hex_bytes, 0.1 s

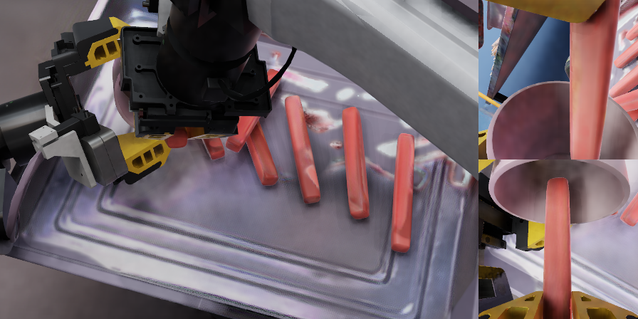R -80 456 288, -31 95 8, 94 30 13, 16. L -110 498 353, 94 1 35, 18 84 -51, 84. Camera 845, -5 87 49, 100 6 0

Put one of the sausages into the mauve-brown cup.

8238048307FA7F8802DB1800800800800800800389
